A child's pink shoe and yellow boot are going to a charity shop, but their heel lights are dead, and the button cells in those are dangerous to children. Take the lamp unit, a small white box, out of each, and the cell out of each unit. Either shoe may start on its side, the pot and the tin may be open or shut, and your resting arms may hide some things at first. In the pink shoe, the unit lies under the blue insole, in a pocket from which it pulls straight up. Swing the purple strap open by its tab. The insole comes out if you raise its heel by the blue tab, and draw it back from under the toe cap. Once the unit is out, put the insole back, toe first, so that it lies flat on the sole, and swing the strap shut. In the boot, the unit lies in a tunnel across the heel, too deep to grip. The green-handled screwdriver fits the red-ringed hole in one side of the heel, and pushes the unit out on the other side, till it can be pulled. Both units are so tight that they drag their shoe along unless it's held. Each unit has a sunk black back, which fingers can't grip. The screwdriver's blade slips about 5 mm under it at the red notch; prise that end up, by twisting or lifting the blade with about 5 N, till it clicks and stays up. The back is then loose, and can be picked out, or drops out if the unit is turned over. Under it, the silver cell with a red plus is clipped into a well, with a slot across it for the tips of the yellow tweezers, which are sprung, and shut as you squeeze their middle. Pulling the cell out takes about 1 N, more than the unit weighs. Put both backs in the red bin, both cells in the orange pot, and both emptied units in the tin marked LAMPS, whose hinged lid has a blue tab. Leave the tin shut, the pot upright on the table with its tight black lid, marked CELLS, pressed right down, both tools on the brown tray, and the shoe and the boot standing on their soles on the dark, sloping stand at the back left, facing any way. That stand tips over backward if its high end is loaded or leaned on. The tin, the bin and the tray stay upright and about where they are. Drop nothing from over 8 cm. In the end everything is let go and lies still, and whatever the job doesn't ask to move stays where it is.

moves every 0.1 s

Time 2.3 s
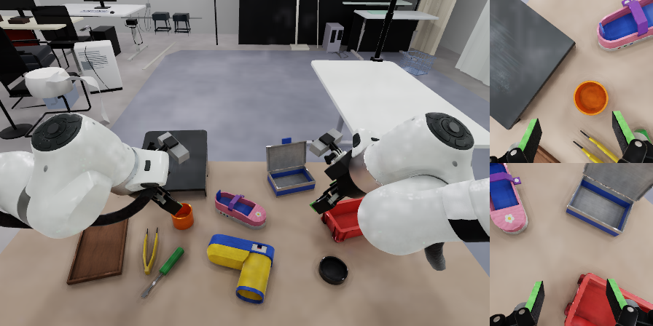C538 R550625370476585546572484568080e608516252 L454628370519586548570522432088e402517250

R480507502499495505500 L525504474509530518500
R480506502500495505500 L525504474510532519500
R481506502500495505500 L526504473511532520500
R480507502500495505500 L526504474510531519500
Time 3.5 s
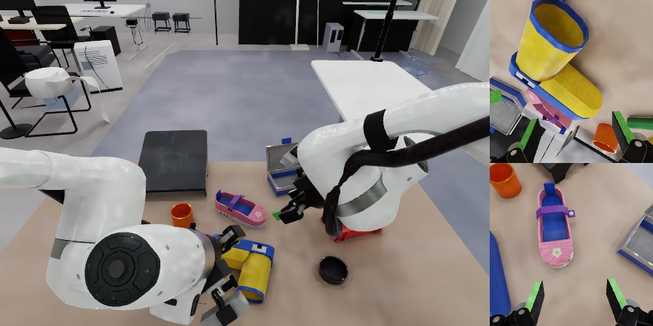C538 R525634371449577539557496582080e601518273 L490634335518579559417544466088e409518237

R481506504501496505500e459502487 L528504474510530523500
R482508502501496505500 L528504475509529523500
R481508501501495505500 L525505477508527522500e500498513
R480504502502495505500 L525504478508526522500e501498515
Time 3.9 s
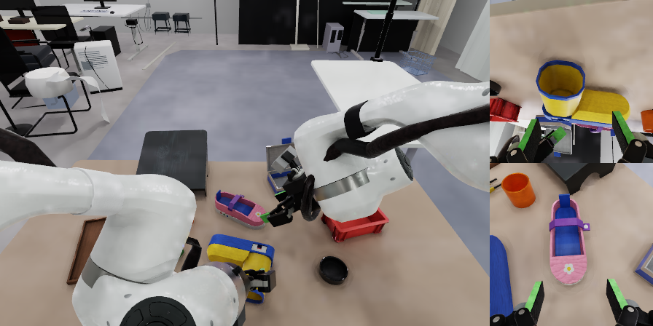C538 R518637371442573536552499586080e589519270 L500636325518577561402517507088e409518238

R484505503502497504500e471507492 L518503485506518515500
R486506502501497504500e473507492 L510501492504510509500
R492502501 L503500498502505504500
R499500502
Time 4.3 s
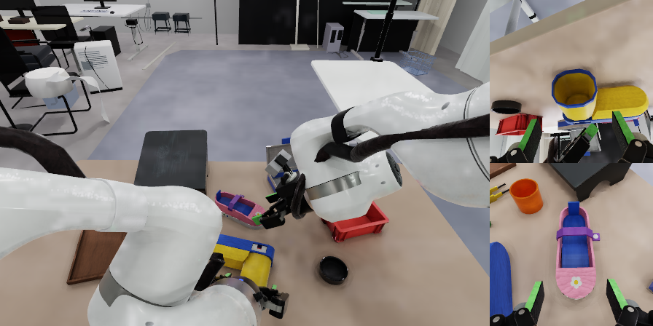C538 R512639372437570534547500588080e579522268 L506636320518576563404501527088e410518241

R501498501
hold
hold
hold
R498507501 L501508505
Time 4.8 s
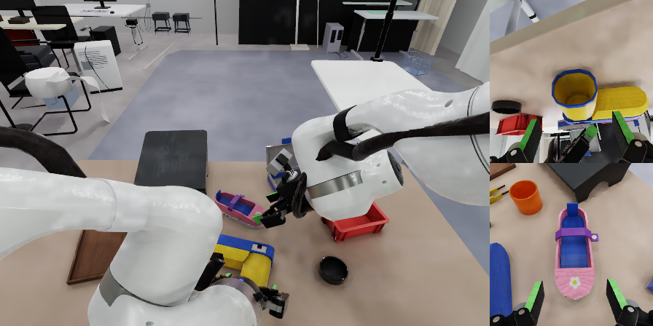C538 R512639372437569534548500588080e578522268 L506637320518576563404501527088e411518243

R496513502 L502516509500499501500
R493521505 L504524513
R491523506 L505525514
R493517505 L504519510
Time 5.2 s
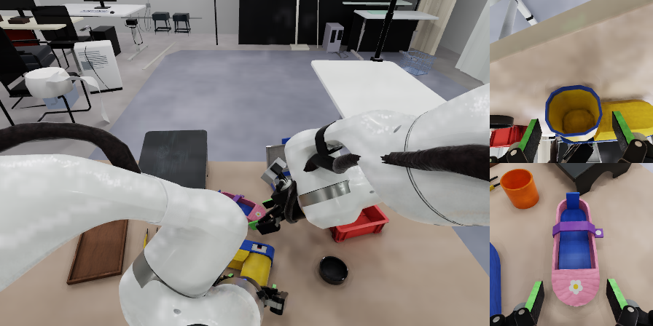C538 R510647373437570534548500588080e568527267 L506646325517576563403500526088e417518254

R495510504 L503512506
R497502503501500500460 L502502502501500500460
R499501502500500500460 L500501500501500500460
R500501500500501500460 L499501499501500500460
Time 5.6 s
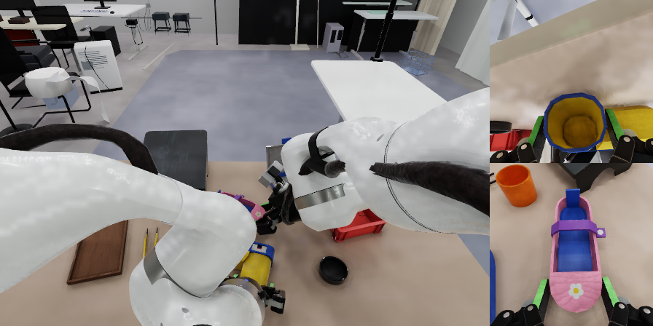C538 R509649374437570535548500588063e564529267 L507648326517576563403500526069e418518258

R500500501500501500460 L500500500500500500460
R500500501500500500460 L500500499500500500460
R499500501500500500460 L500500499500500500460
R499500501500500500460 L500500499500500500460
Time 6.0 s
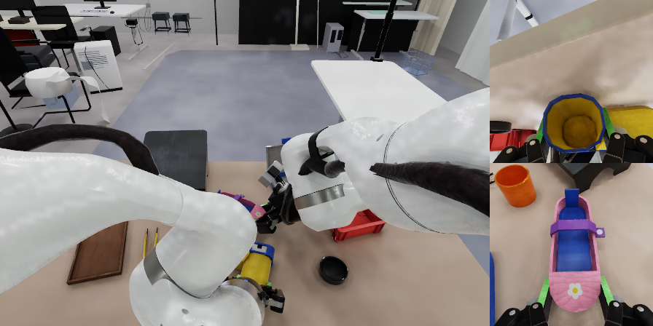C538 R509649374437570535548499588059e564529267 L507648326517576563403500526061e418518258

L500500499500500500460
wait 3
L499491500
L499482500
L492466505495497495490
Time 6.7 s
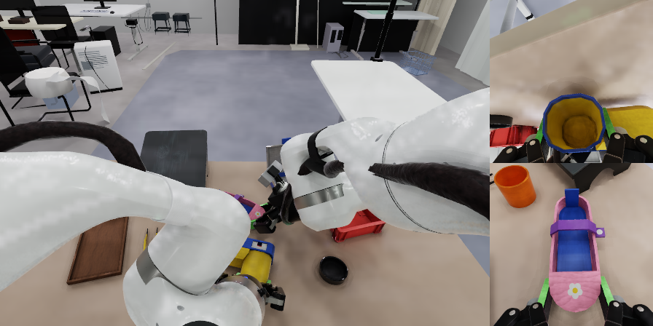C538 R508649374437570535548500588059e564529267 L507643326517576562403502525061e415518253

L484458509490494490490
L475453513485493486490
L473455511483492485490
R501496498 L476458512479490484490e439501502
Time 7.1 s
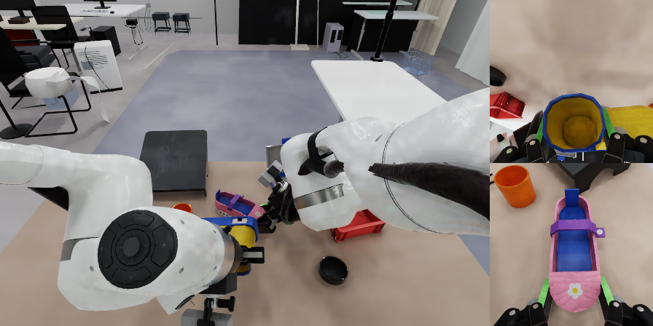C538 R508649374437570535548499588059e565528267 L498626331526583549403524510061e401517241

R502491496500499500490 L476455519478489484490e438504511
R508491481500494499490 L479462526475489484490e452504522
R514494468499490499490 L485470530474489484490
R521499454499487499490 L492480537475489486490
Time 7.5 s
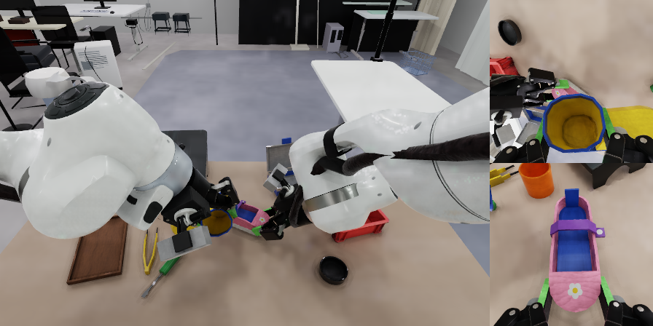C538 R512647365435571528539499592059e577523268 L489612343539589524413544479061e384519249

R523498451500485499490 L497486539476489488490
R523498447499484500490 L501492544476489489490
R523498448499484501490 L501494546476489490490
R522498452500485502490 L505499546475490491490
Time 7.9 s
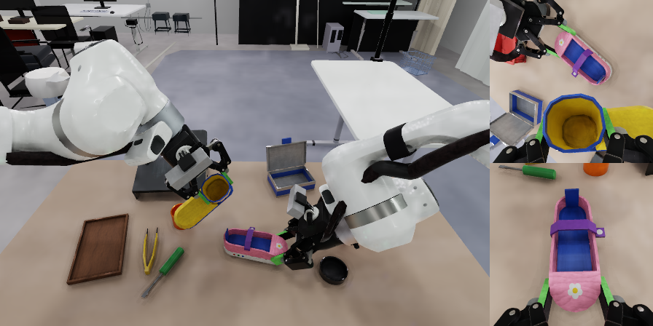C538 R521646344430571512517500599059e610519275 L488610361550586500427543447061e395519264

R520499455501486501490e561506500 L508502547475490491490
R513501468500490500490e531503492 L512509549476491493490
R507503479499494500490 L515514548477491494490
R501505491500497501490 L520520546478492495490
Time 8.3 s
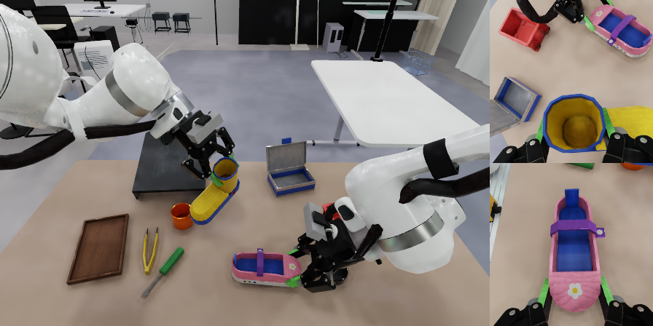C538 R526647333429570504505499600059e625520275 L493616380560577479441525423061e425527283

R501507495 L522524544479493496490
R500506498 L523524540480495497490
R498502498 L524523538481495498490
R498500498 L517514527487497499490
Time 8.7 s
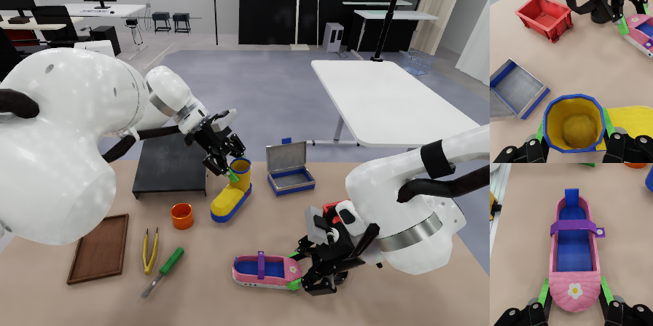C538 R527648332428570504504499600059e624520276 L502628395565566464449503414061e439548305

R499500498 L511507517493499499490
R499500498 L505498506497499500490
R499500498 L501498502
hold
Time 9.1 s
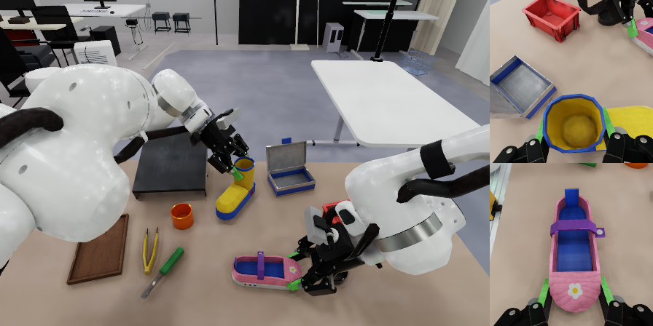C538 R526648332428570504504499600059e624520276 L504629398566564462450500413061e439554310

hold
hold
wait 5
L500506499
L500513498
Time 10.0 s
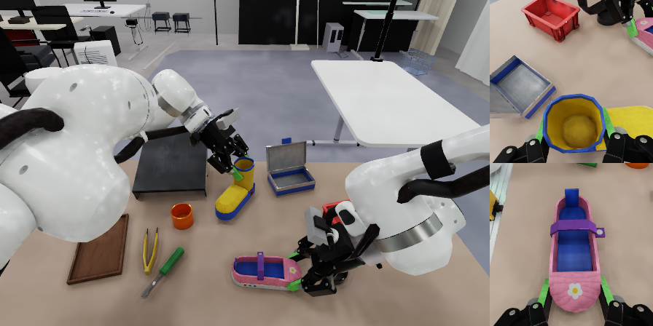C538 R526648332428570503504499600059e624520276 L504630398566565461450499414061e439554310

L500514499
L501510500
L501504501501500499523
L501504501501500499523
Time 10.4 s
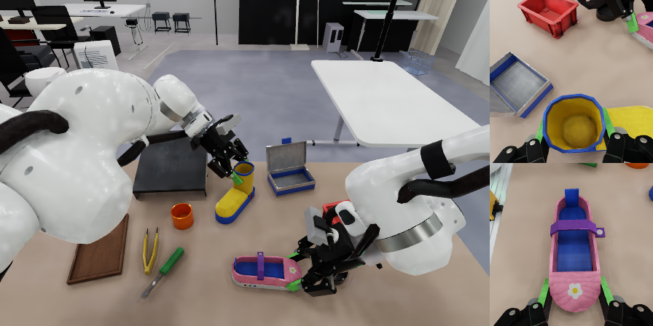C538 R526648332428570503504499600059e624520276 L504633397566564461449500414065e439555311

L501504501500499499523
L501502501500499499516
L500501501500500500506
hold
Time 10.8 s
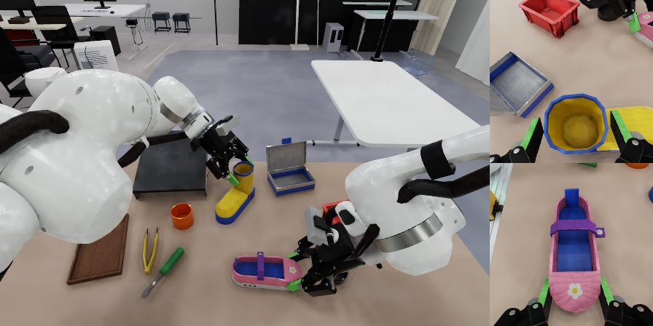C538 R526648332428570503504499600059e624520276 L504633398566564461450500414085e439555311

hold
hold
hold
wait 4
L495493502
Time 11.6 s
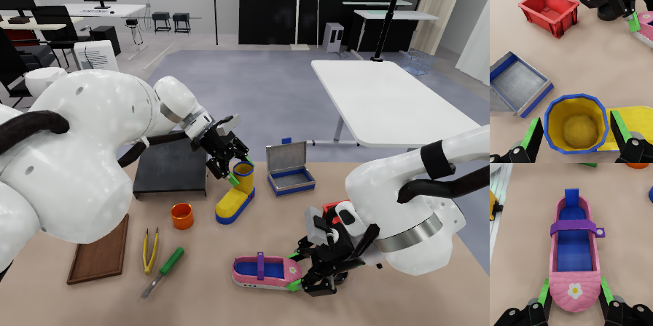C538 R526648332428570503504499600059e624520276 L504633398566564461450500414085e439555311

L491486504
L483472508
L479464510
L483468507498498502500
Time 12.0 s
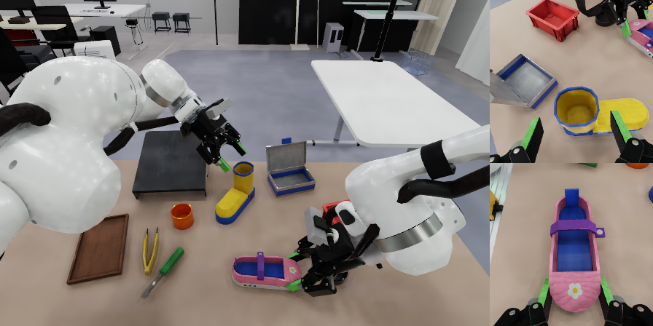C538 R526648332428570503504499600059e624520276 L498623401566564462450500413085e435553312

L489477501496497504500
L502489487491491512460
L507493477485486519460
L513494468483481523460
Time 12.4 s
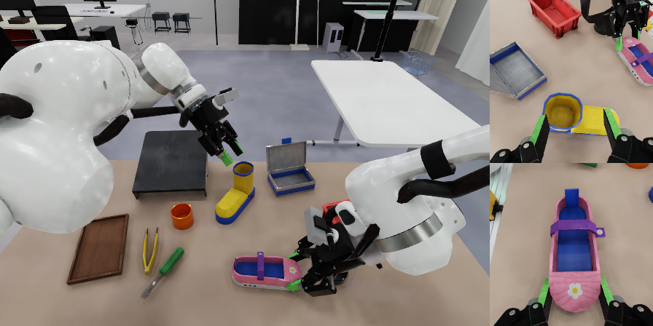C538 R526648332428570503504499600059e624520276 L497616395558571460468474409066e436548307

L511496467482478525460
L510498466484477526460
L510498466484476527460
L511499466486475527461
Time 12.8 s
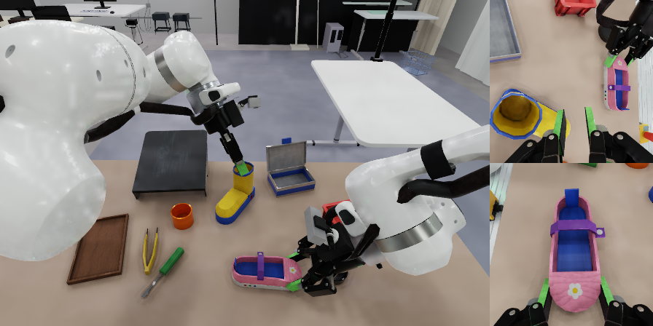C538 R526648332428570503504499600059e624520276 L502615381542581458518448417023e441541296

L510500467487475527472
L510502467489474527482
L510504466490473527493
L509510466492473526500
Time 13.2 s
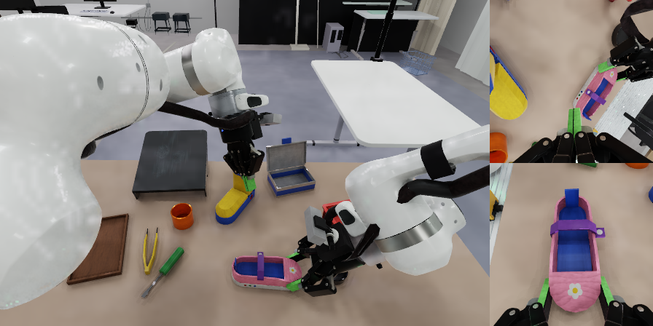C538 R526648332428570503504499600059e624520276 L506617366523587457569454443000e446539287

L509515468494474526500
L509527470495475525500
L509535472497476523500
L508539476499479520500e514507489
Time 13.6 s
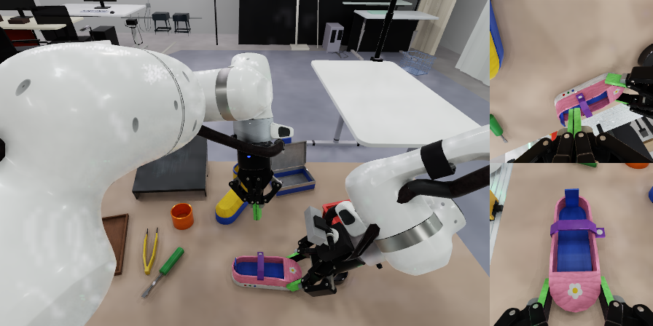C538 R526648332428570503504499600059e624520276 L510629353506590457596483477000e453540280

L507537478499481518500e513508491
L504525485499486513500
L502517492500492508500
L502505497501496503500
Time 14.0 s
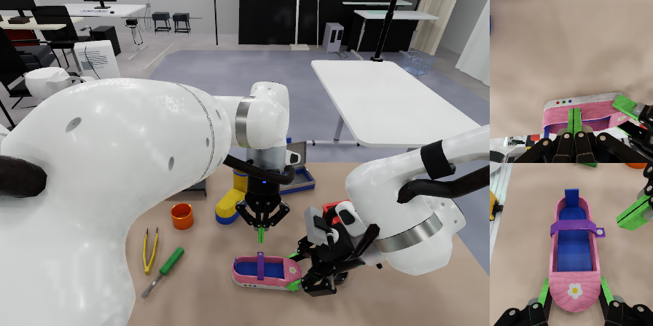C538 R526648332428570503504499600059e624520276 L512639348497590457600501495000e457543278

hold
hold
hold
hold
hold
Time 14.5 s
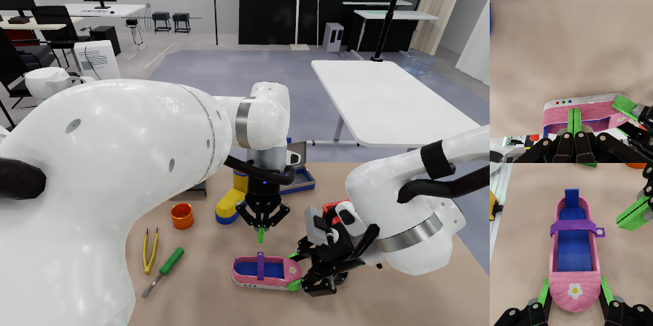C538 R526648332428570503504499600059e624520276 L512639348497590457600501496000e457543277

hold
hold
hold
L500505499497500500500
L500509498494500500500
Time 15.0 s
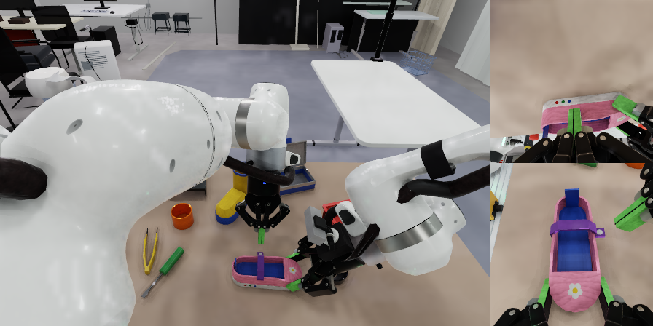C538 R526648332428570503504499600059e624520276 L512640347498589455600500496000e458544278

L500518497489501500500
L501522497487501500500
L501518493492500500500
L501511489
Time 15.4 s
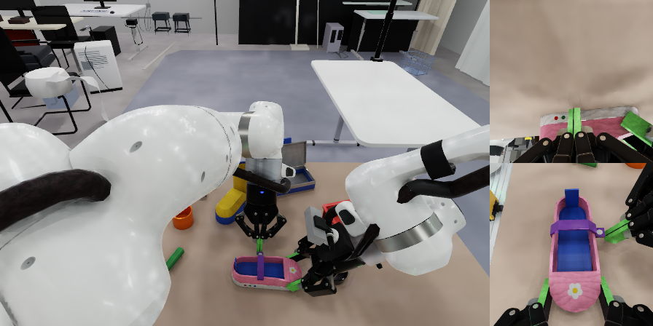C538 R526648332428570503504499600059e624520276 L511648345498582443600500495000e460551285

L501494489
L499486496
L498480500502500500500
L498478497505500501500
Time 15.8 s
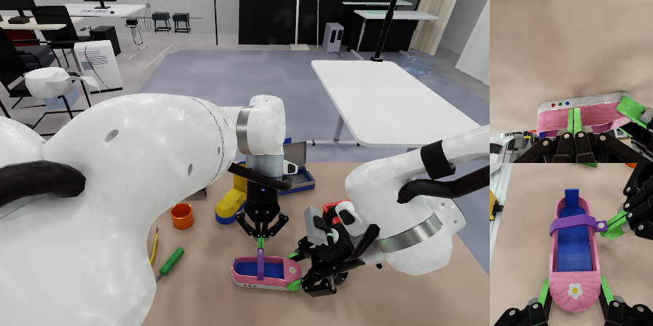C538 R526648332428570503504499600059e624520276 L512642343498584446600499495000e458546280

L499475491511500501500
L499473487515500500500
L497475481517500499500e459455463
L496479477518500499500e449457469
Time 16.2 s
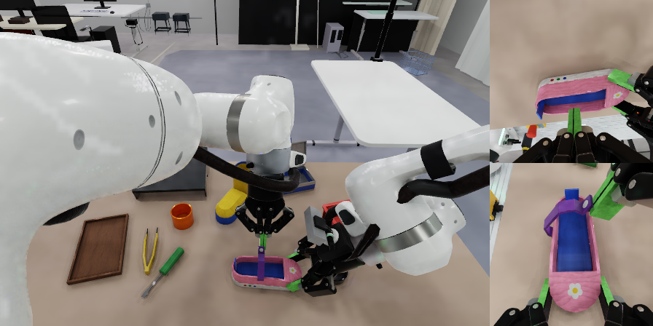C538 R526648332428570503504499600059e624520276 L512631337499594466600499495000e446532268

L496485474518500500500
L496489471517500500500
L497496471517500500500
L496499471516499499500
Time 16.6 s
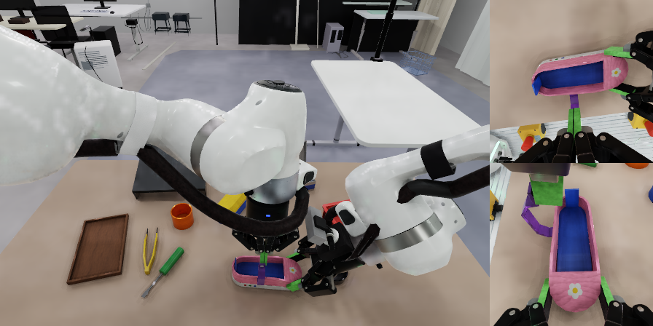C538 R526648332428570504504499600059e624520276 L511627325500600491600500495000e422520265

L496502479512499499500
L498502488509500500500
L499502498505500501500
hold
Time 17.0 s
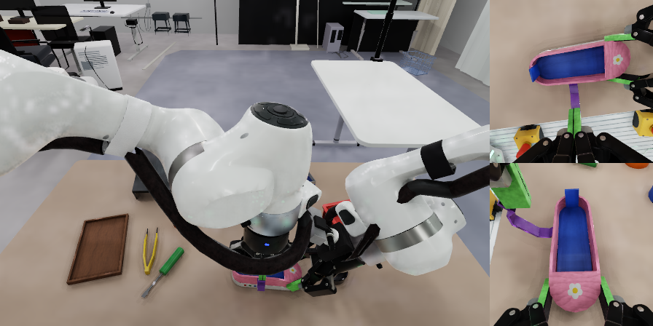C538 R526648332428570504504499600059e624520276 L510629320500600501600500494000e410519270

L499498503
L499498503
hold
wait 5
L500499507
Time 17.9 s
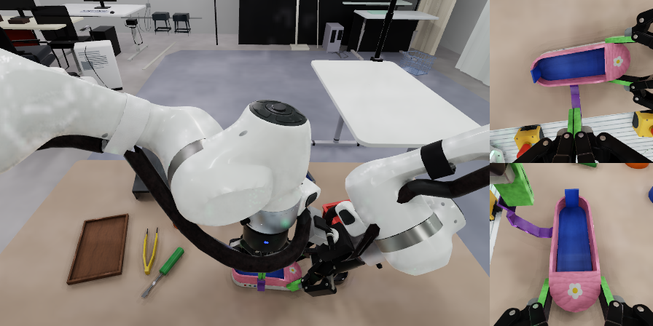C538 R526648332428570503504499600059e624520276 L510628321500600501600500495000e410519270

L500498515
L496501516499500500524
L491505511499500500524
L477512513500500500521
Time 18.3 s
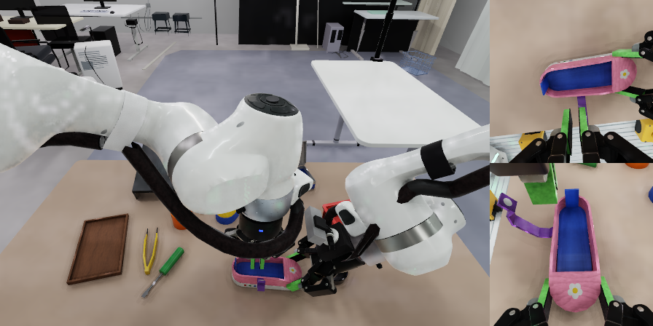C538 R526648332428570503504499600059e624520276 L507629327499600501600501495018e411519270

L465517520500500499511
L470521517
L482521511
L497519503
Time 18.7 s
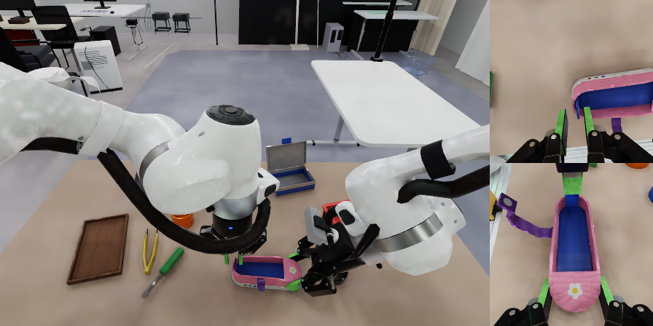C538 R526648332428570503504499600059e624520276 L496637333500600501600500495024e406519272

L502517500
L502509500
L501503501
L501500500500500499476
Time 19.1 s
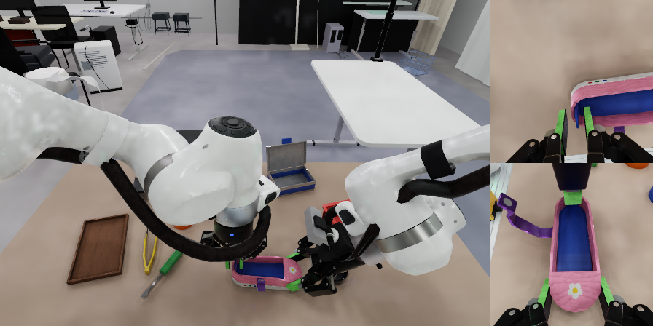C538 R526648332428570503504499600059e624520276 L496640333500600501600500495023e410519271

L500501500500500500476
L500501500500500500479
L501501500500500500490
hold
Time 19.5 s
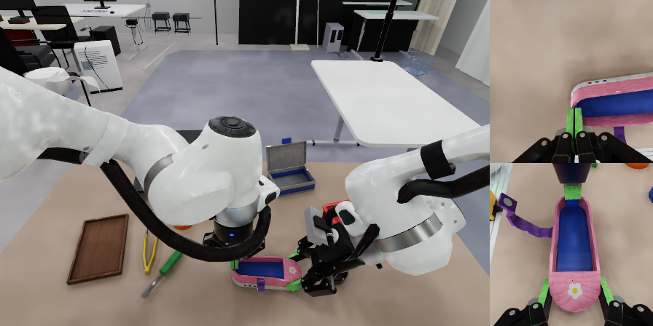C538 R526648332428570503504499600059e624520276 L496640333500600501600500495003e410519271

hold
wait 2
L501496500500500503498
L502492499500500506498
L506483499501500512498
